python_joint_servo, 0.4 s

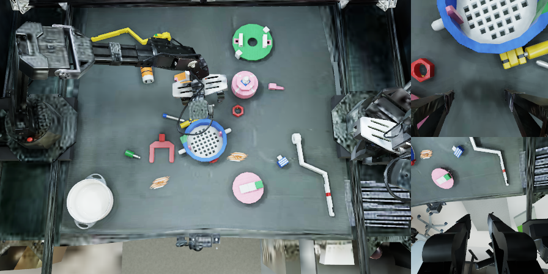R joints 47 -48 35 -1 79 -27, -136 -333 270, -27 27 -93, -29 -94 -19, 21. L joints 15 30 3 -18 51 110, 80 -7 23, -20 -18 -96, -9 98 -17, 66. Camera -264 -1 990, 24 0 -97, -1 -100 0
right.servo_j([0.821, -0.831, 0.611, -0.020, 1.384, -0.470])
right.gripper.move(0.021)
left.servo_j([0.254, 0.517, 0.051, -0.307, 0.893, 1.921])
left.gripper.move(0.066)

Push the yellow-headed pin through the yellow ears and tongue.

right.servo_j([0.827, -0.789, 0.616, -0.018, 1.374, -0.464])
left.servo_j([0.216, 0.406, 0.138, -0.277, 0.885, 1.759])
left.gripper.move(0.067)
